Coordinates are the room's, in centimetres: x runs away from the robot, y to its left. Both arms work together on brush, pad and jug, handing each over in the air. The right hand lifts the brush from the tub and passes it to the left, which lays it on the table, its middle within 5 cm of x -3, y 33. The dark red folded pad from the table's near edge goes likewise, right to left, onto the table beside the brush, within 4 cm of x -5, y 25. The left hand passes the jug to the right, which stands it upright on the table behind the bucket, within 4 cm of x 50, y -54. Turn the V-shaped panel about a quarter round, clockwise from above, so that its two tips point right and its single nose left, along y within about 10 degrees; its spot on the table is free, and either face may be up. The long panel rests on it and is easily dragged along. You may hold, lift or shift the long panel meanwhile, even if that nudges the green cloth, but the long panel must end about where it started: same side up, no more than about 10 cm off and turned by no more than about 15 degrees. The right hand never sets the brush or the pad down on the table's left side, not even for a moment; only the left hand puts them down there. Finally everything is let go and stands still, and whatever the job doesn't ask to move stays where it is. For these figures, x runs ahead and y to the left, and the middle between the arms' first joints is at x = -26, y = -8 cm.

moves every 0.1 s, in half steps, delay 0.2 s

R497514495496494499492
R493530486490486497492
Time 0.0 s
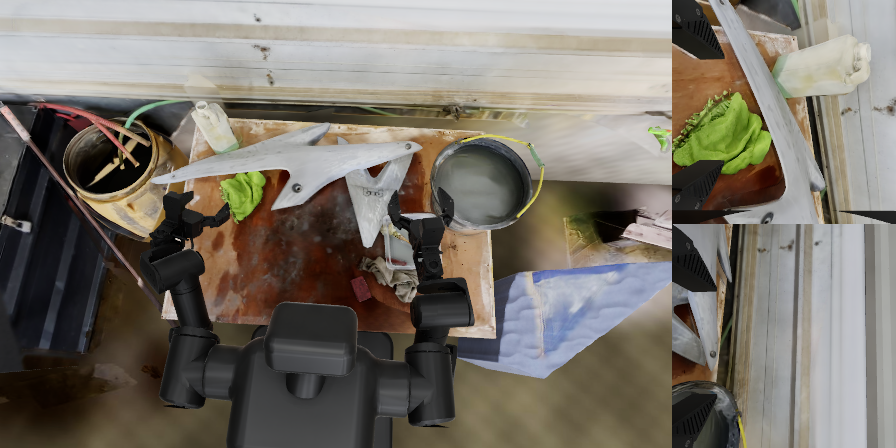C573 R555751356494527596600497507108e560780230 L409793363524561575595501469108e414783244

R492558475481476495476
R493574468475468492479e590474476
R498586462471462489467e614460475
R508588460469462484476
R513584456467460483472
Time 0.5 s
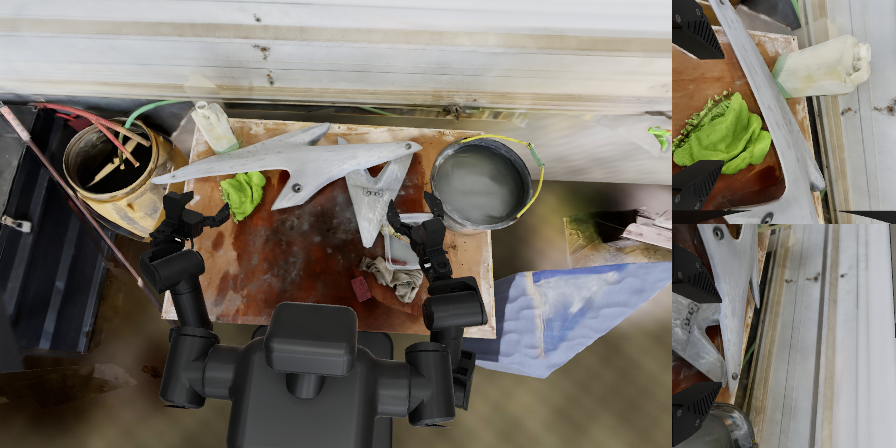C573 R550763350474540588596497529085e572776227 L409793363524561575595501469108e414783244

R517580454468460482481
R531572456470462480480
R534570453468460479487
R540560455472462477489e595396511
R543554458475466477494
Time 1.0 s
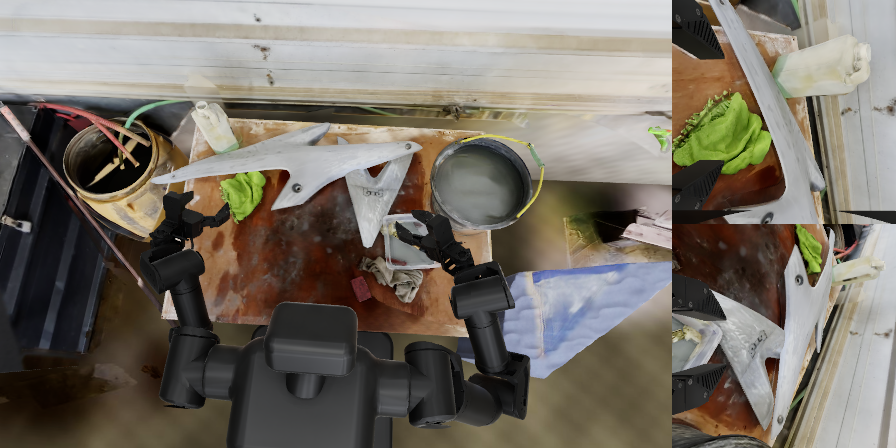C573 R553782339454566560578497563049e598760225 L409793363524561575595501469108e414783244

R540546461478472479495
R540536468481478482500
R528524476486484489500
R521516484491488492500
R510510490495494496500
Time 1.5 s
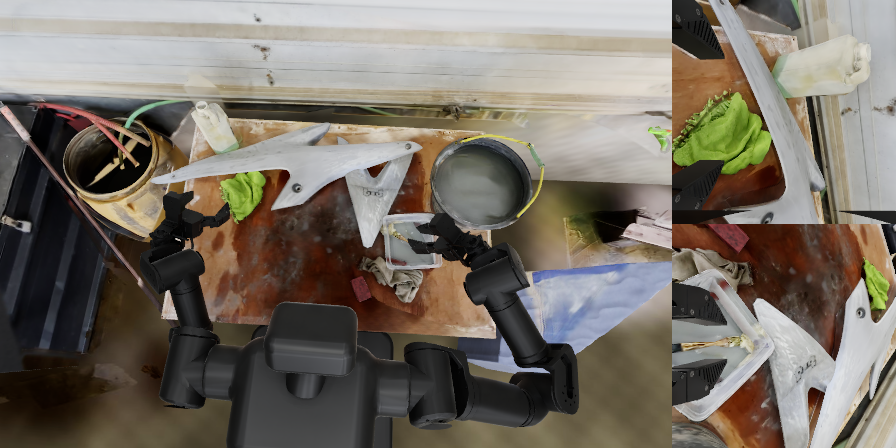C573 R562792330455582534559499581040e614740228 L409793363524561575595501469108e414783244

R505506497
R501504498
hold
hold
hold
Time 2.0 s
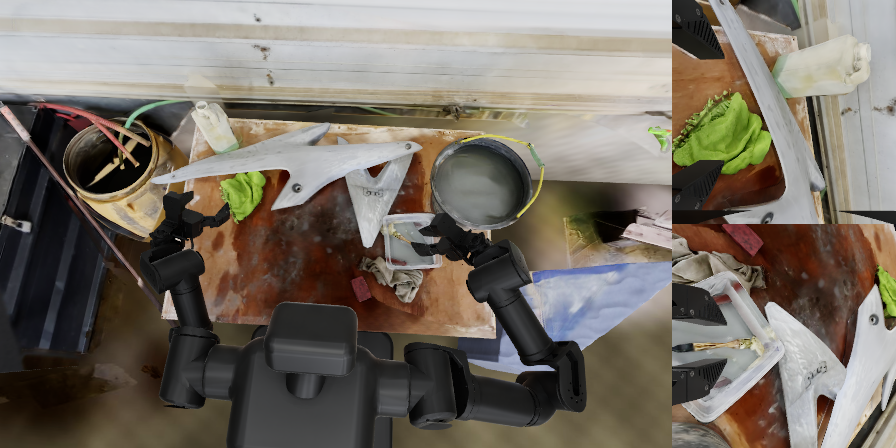C573 R563794329455584530556500583040e616736230 L409793363524561575595501469108e414783244

R500518503498498496500
R498534506497496495500
R493558512495494493500
R492572516495494491500
R492572509495494493500
R495560506
R497544503
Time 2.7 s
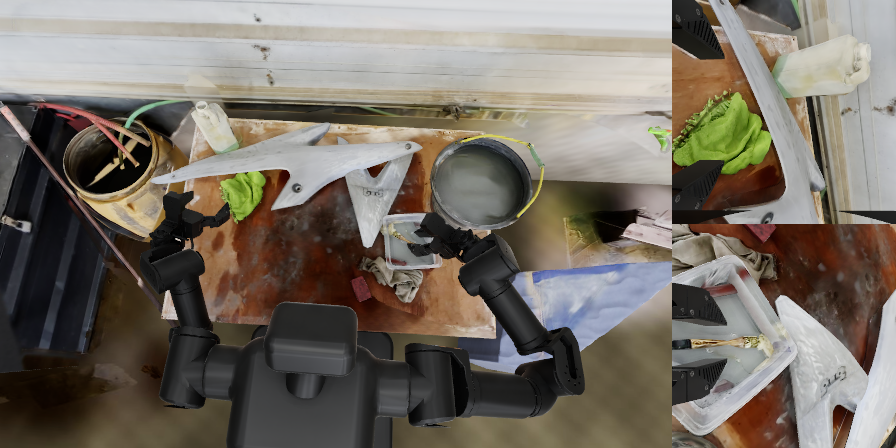C573 R563806331459588525552500585040e616736235 L409793363524561575595501469108e414783244

R497532500
R499514502500500500466
R497506500500500500466
R497500503500500500475
R499500502500500500491
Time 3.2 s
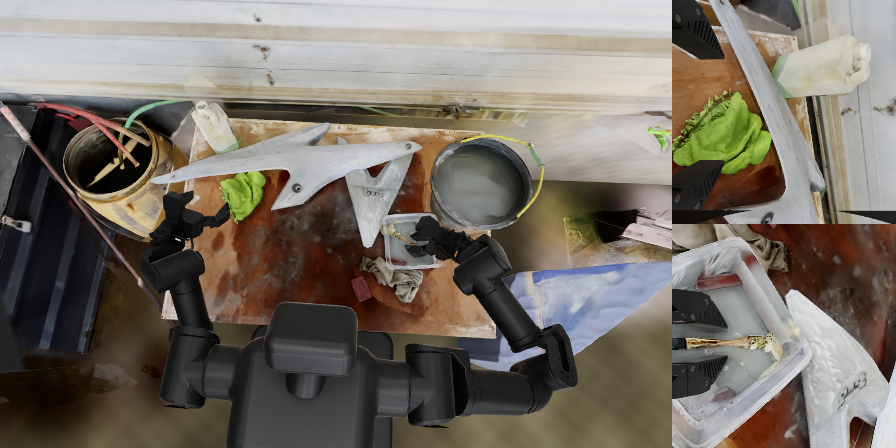C573 R562815331460588524551500586032e614739236 L409793363524561575595501469108e414783244

R499500502500502500491
R500500500500502500491
hold
hold
hold
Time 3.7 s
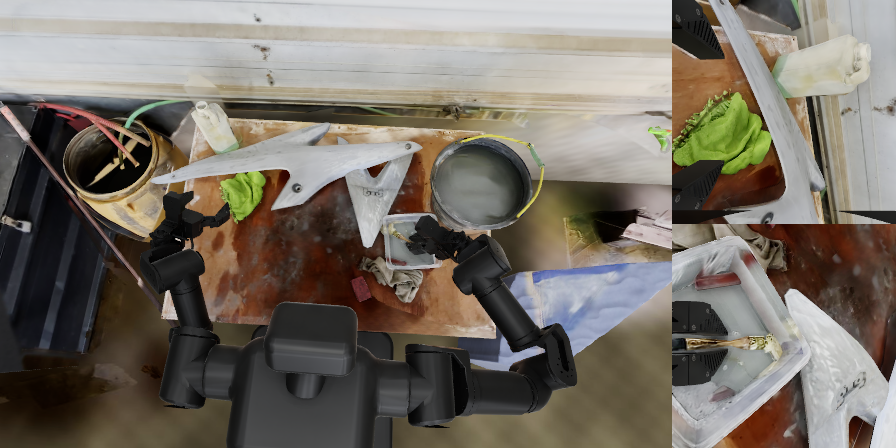C573 R562815331460588524551500586016e614739236 L409793363524561575595501469108e414783243

hold
R501478498 L516496490502510501500
R505456497 L532492480502520501500
R507414501 L553488464502534504489
R506388499 L571484452505544507489e445484460
R473384498506494499490 L583482441505552507482e439480460
R440394494507490498490 L584482437504556508486
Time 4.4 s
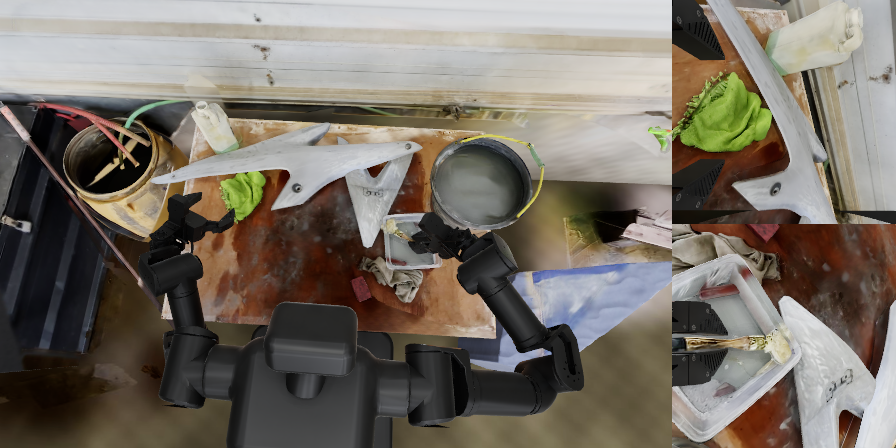C573 R563804330460588523552502585016e616736237 L418790358537560571588502452104e410782240

R397438487510484498490 L589480439505558507483
R371474487512480495490 L591480437505556507489
R354498475510478498490 L591482437505556507484
R354496478511478499490 L594480437506558508489
R356496477510478498490 L591480440506558508484
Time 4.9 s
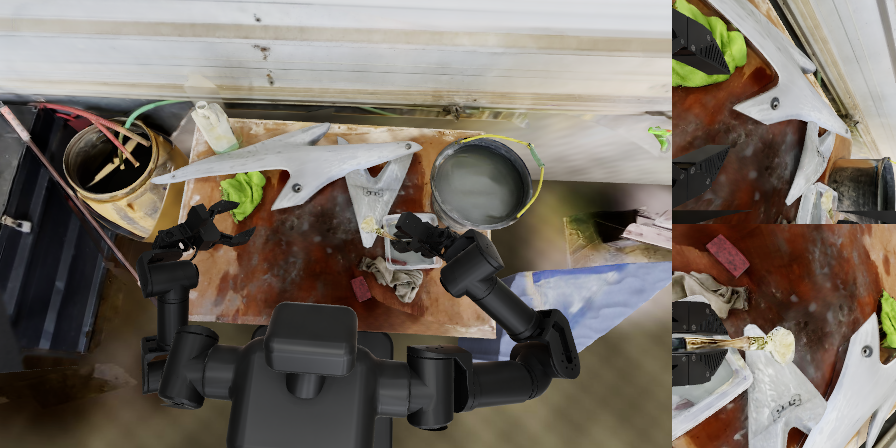C573 R543789326460588524544495590016e613737247 L440785342564560547553509416081e397778236

R354498475510476498490 L592478439505558507488
R359496479510478498490 L587478442506554505485
R369498477508480496490e446464616 L583480444506552505489
R388494488509484495490e442462608 L570484454503544505488e469472560
R392492486508484496490e435474594 L556486463502538504492e468470557
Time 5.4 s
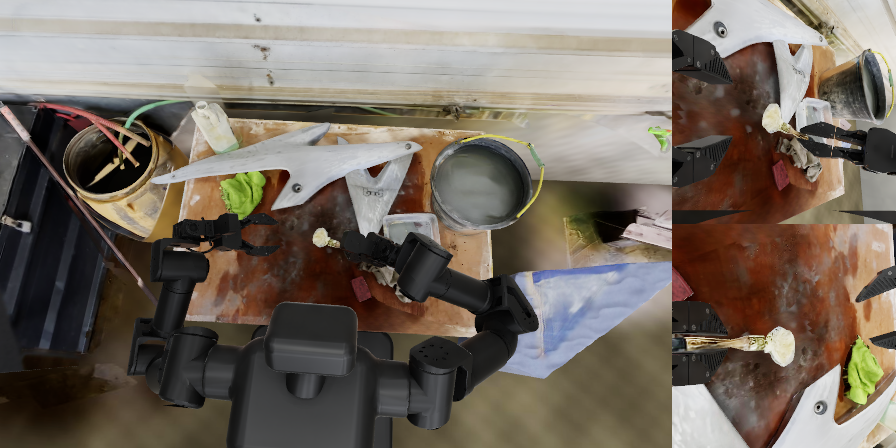C573 R510790320458587523528488595016e599747267 L463780326577563514506516401060e390774245

R425494493506488499490 L536492475502526504493
R456498497503492500490 L529494480503518503500
R478500498 L516498490502510501500
R491498498 L505500497e488490508
Re501490506 Le487490503
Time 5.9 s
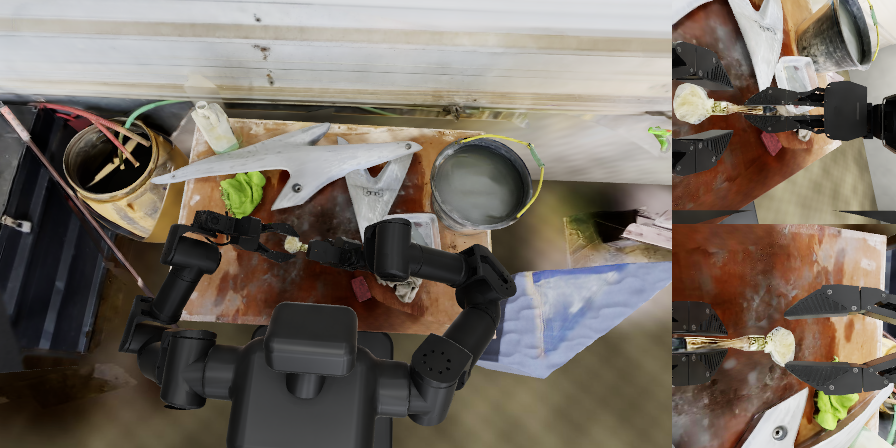C573 R491790317457587524519483597016e588743283 L474777319576564496481517403048e387769255

Re501490506
R502500504
hold
hold
hold
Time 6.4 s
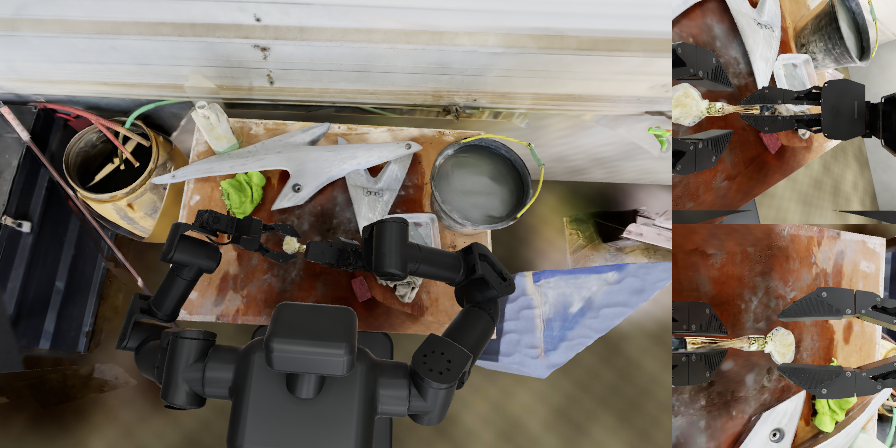C573 R491790317457587523518483597016e588742284 L475777318576565495480517404048e385768256

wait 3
L509516502
L519532503
L527546502
L531552500
L525544498
L518532497
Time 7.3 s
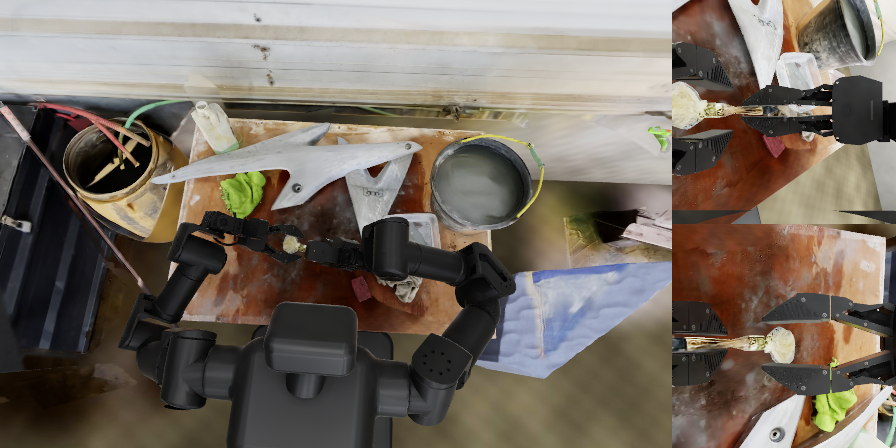C573 R491790317457587523518483597016e588742284 L478783319576565496480518404048e387770256

L510516498500500500460
L504506498500500500460
L503500500500500500467
L503500500500500500486
L503500500500500500489
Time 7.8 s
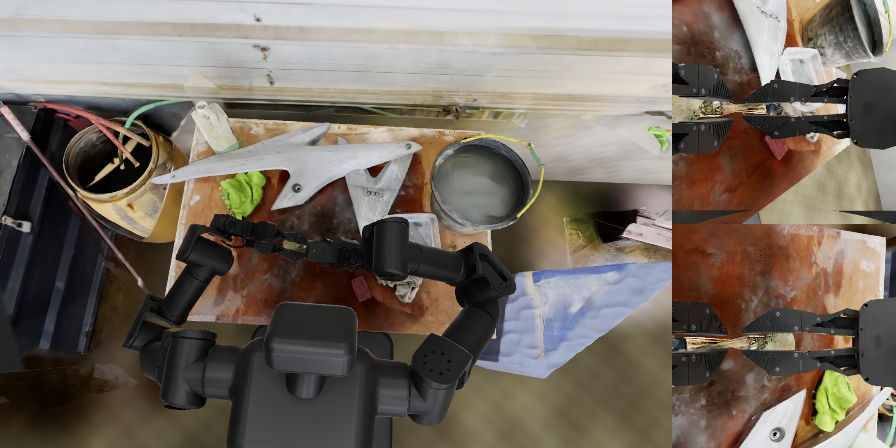C573 R491790317457587523518483597016e588742284 L481789319576565496480517404021e389771255

L501498498498500499489
L501498498498500499489
hold
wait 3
R498500499500500500534
R498500499500500500534
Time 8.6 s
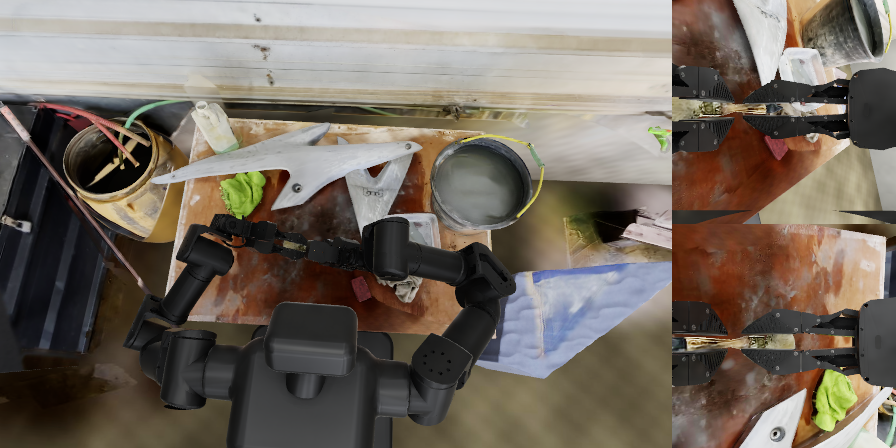C573 R491790318457587524518483597016e588742284 L481789319576565496480517404018e389771255

R500500500501500498529
R502500501501502498513e512470510
R518492497e534454502 L478502505
R544486497 L455502510
R562490481498514499500 L416506511500492500490
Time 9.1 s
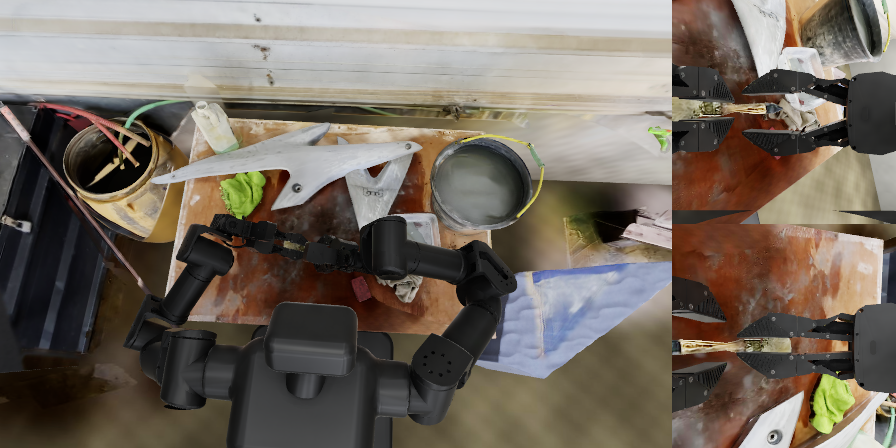C573 R490789316457587523519483597048e589740284 L481788319576564495479517404018e388771254

R572496469494528501500 L391508509499486502490
R565518465490542502507e556482451 L371518492496474502490
R551534467490552502507e548484451 L367520478493466499490
R550548458487552500510 L364526463490462500490
R547548453484552500507 L366524461493458499490
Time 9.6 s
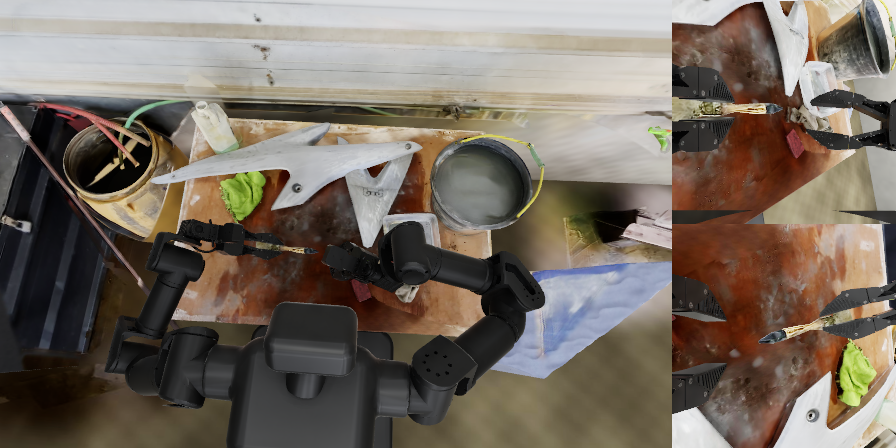C573 R504789311462587530541487590052e601735276 L458790319577564504491516402018e381767240

R548548451486552501509 L367524460493458499490
R545546452486552501506 L367524460490458500490
R542544452486548501508 L367524460490458500490
R538542454486544501506 L365524459491458498490
R533536460490536500506 L365524459491458498490
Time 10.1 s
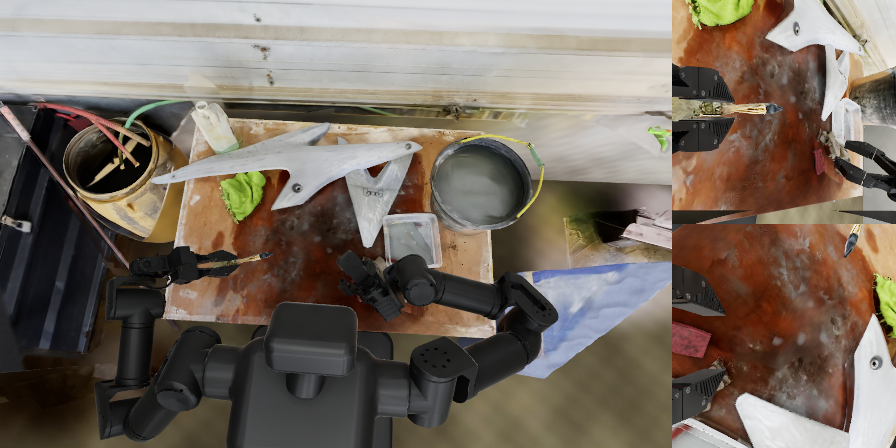C573 R515799303476590536578496562064e608736263 L425795310573563526526509404018e384763211

R528530466492530501500 L364524460491456498490e523478447
R519520474493522499500 L376532465493460499490e516480459
R515516482494516498500 L384542464492464501490
R505508488497508500500 L422554475496476499490
R501504493 L455564486497486500490
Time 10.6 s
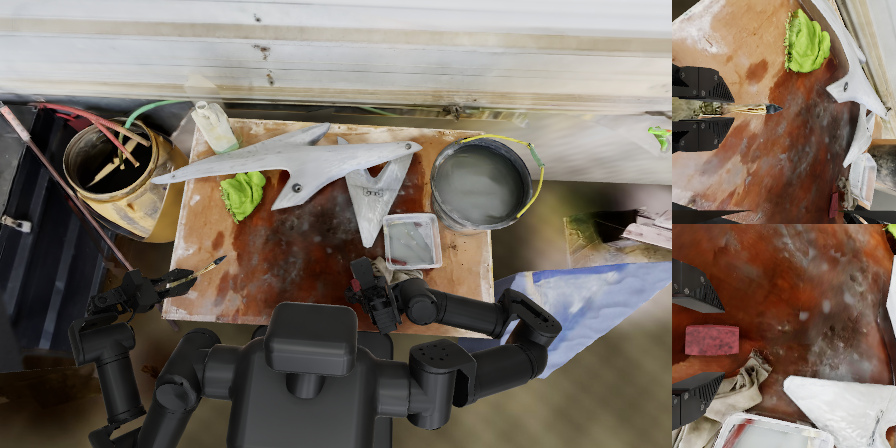C573 R522805296486592536592499538070e611738254 L394802300561565545558502419018e391759197

L483558496498494499490
L494542501
L499522502500498500528
L499508502500498500528
L502500501500500500523e493492496
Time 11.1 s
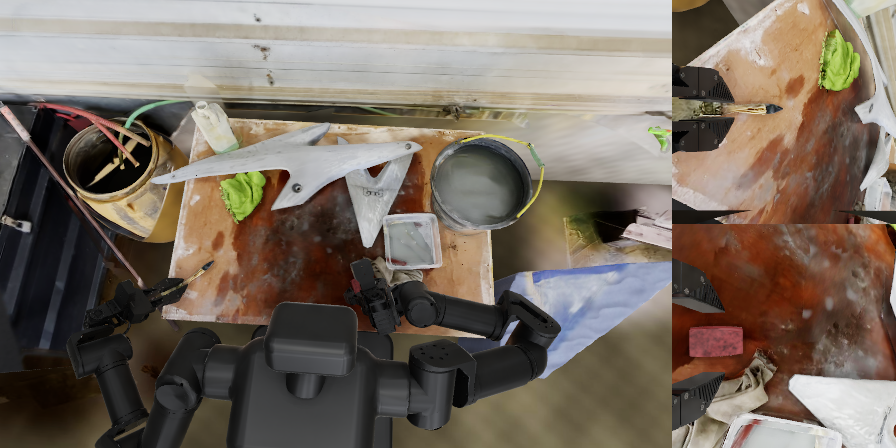C573 R522806295486593535593500536070e611739253 L385814298557566550566500424019e393760197

L500500500500500500509e491492498
hold
hold
hold
hold
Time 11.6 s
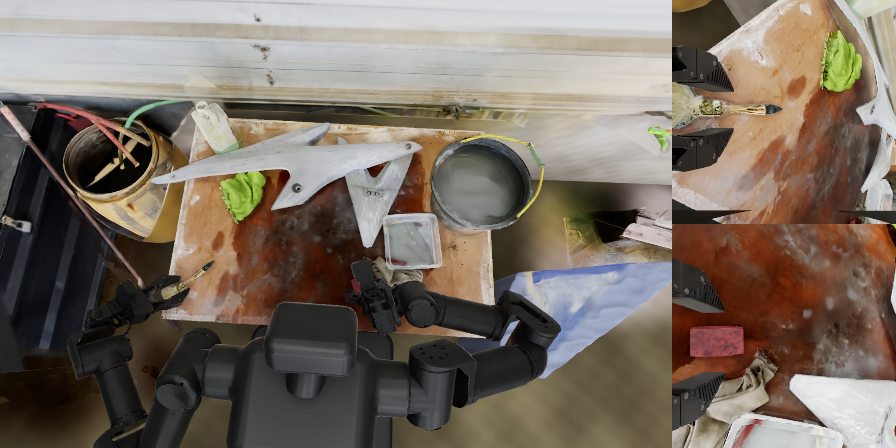C573 R522806295486593535593500536070e611739253 L385815298557566550566500425044e393759197

R504514493500498500500 L502478501
R507530482 L502456501
R506548474497496500500 L507420504500504500500
R505558475 L517398504502506501500
R506550484 L560408516505520504505
R503538490 L599430522505530504505
R500516497500498500491 L624452530506536502508
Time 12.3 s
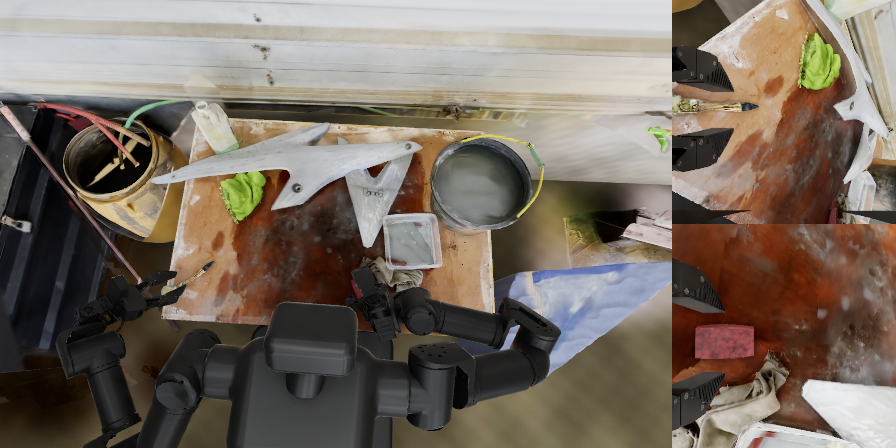C573 R524815291485592535592500538070e612739250 L389799299559565548563500422044e391756195

R497502497500498500491 L631468530509538502505
R497496497500500500481 L635474531509540502507
R498494499499500502485 L634474530507540501505
R496494499499500502479 L634472530507540501507
R497494503500500500485 L634474530509538502505
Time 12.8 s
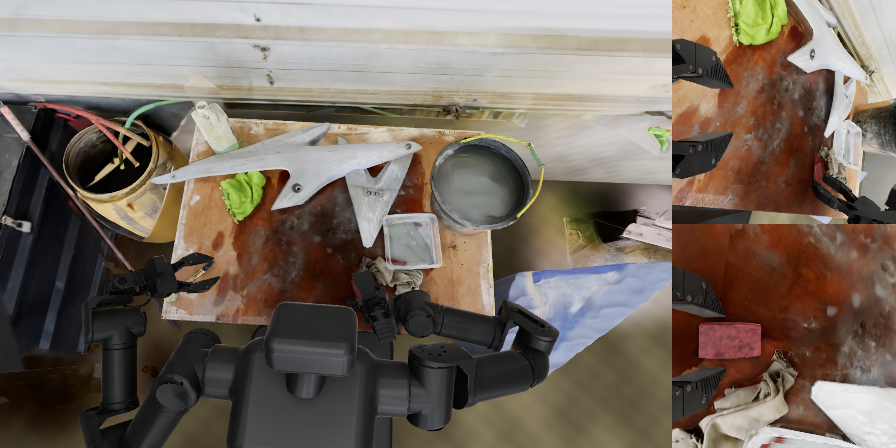C573 R524818290486593535592500538057e612740249 L419788306570564531536507407053e383756204

R498494506502500501479 L634474530509538502507
R496496505502498501485 L632474529507540501506
R499498504502500501490 L625474528506538502507
R499498504500500500495 L618476527507536504505e494506645
R499498504500500500494 L599478525506530502505e514512624
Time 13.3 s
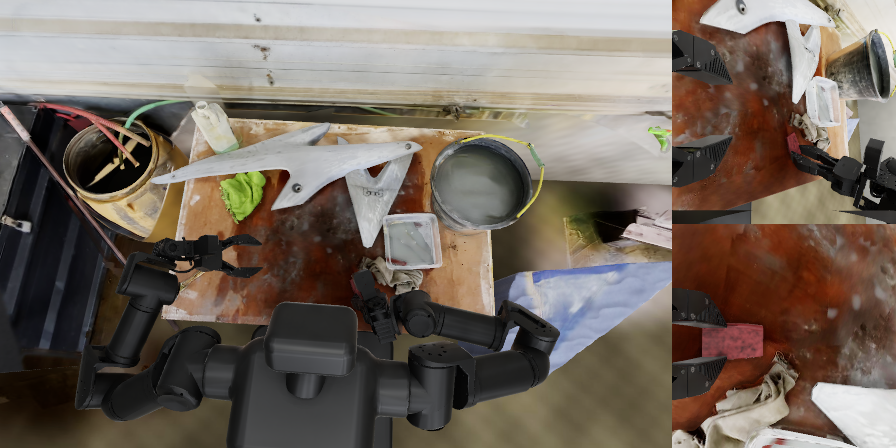C573 R524817290485593534592500538033e612740249 L452782313577564511503513401062e373757230

R499498504501500498494 L583482522506524499500
R499498504503500500505 L557488516504516501500
R497498503 L541492510502512501500
L521494507502506501500
L506498505
